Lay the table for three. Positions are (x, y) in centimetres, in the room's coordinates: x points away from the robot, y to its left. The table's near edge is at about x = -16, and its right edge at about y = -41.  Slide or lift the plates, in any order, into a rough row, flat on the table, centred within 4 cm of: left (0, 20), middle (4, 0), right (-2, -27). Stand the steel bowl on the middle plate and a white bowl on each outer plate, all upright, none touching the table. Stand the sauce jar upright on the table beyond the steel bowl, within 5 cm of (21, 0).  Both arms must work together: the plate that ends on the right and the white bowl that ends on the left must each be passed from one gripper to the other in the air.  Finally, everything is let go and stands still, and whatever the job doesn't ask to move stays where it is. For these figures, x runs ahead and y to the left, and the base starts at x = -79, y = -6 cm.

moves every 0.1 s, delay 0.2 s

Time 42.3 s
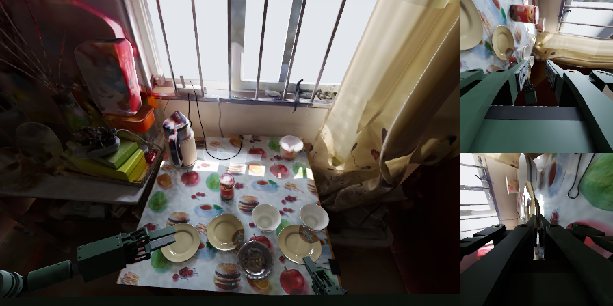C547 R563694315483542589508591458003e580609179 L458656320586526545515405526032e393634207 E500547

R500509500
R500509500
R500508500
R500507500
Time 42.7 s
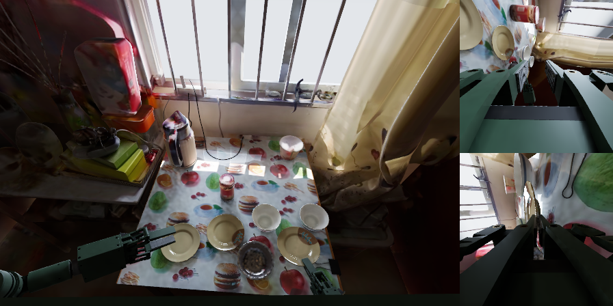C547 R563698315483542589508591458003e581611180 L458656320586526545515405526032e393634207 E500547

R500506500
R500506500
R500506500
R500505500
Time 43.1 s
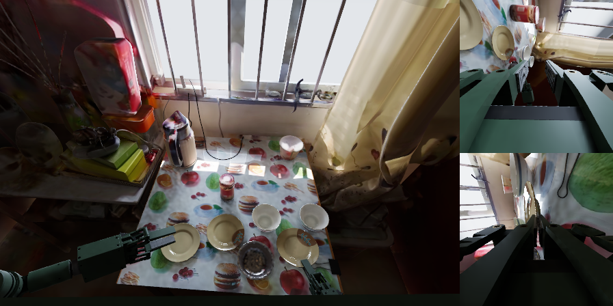C547 R563701315483542589508591458003e581613181 L458656320586526545515405526032e393634207 E500547

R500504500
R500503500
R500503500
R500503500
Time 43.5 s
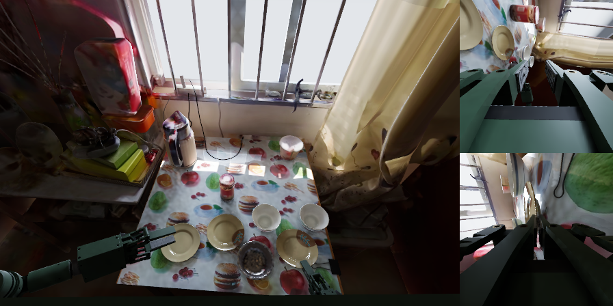C547 R563703315483542589508591458003e581614182 L458656320586526545515405526032e393634207 E500547

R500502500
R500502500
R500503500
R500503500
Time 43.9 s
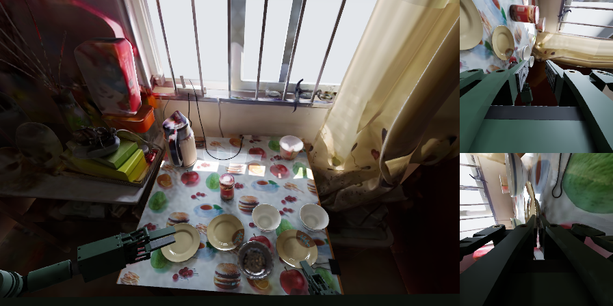C547 R563704315483542589508591458003e581614183 L458656320586526545515405526032e393634207 E500547

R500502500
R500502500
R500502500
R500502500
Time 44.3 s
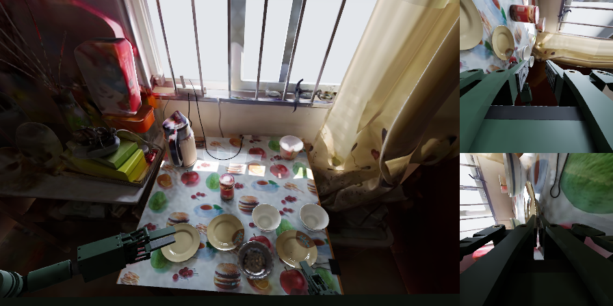C547 R563706315483542589508591458003e582615183 L458656320586526545515405526032e393634207 E500547

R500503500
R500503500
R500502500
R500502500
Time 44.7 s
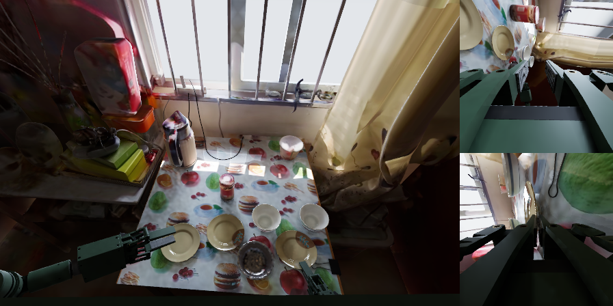C547 R563707315483542589508591458003e582615184 L458656320586526545515405526032e393634207 E500547

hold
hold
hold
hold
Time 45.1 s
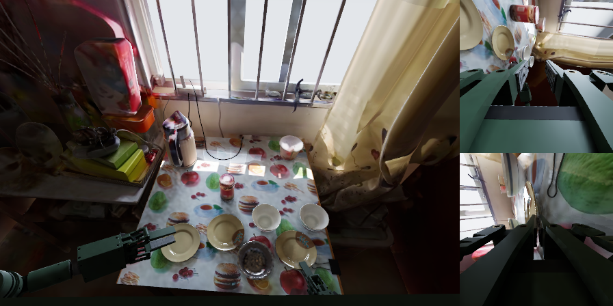C547 R563707315483542589508591458003e582616184 L458656320586526545515405526032e393634207 E500547

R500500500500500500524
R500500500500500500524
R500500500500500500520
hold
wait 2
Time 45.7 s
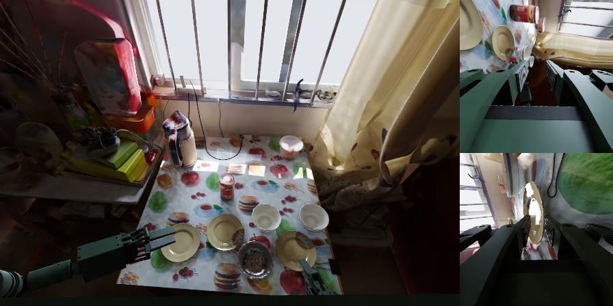C547 R563707315483542589508591458025e582616184 L458656320586526545515405526032e393634207 E500547

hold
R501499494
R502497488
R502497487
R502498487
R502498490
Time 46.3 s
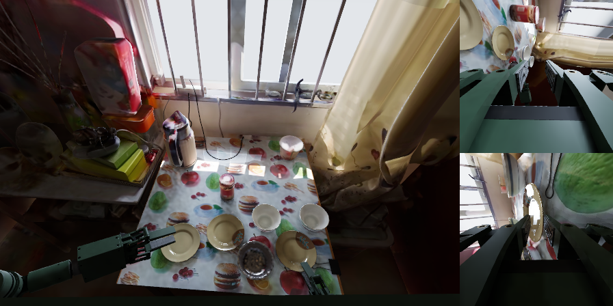C547 R564706312483542589508591459025e582614182 L458656320586526545515405526032e393634207 E500547

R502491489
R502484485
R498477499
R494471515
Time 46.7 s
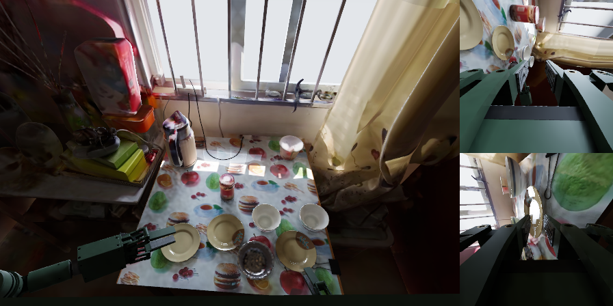C547 R565703307483542589508591459025e583610179 L458656320586526545515405526032e393634207 E500547

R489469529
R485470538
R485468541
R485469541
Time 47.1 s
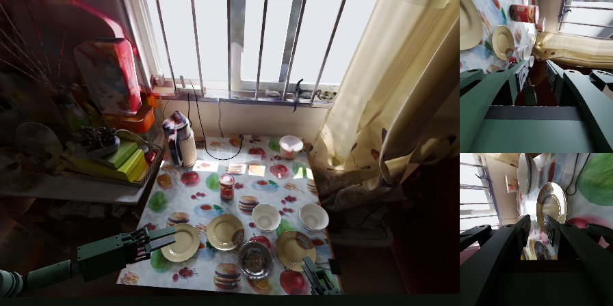C547 R561691315483543589508590458025e578607178 L458656320586526545515405526032e393634207 E500547

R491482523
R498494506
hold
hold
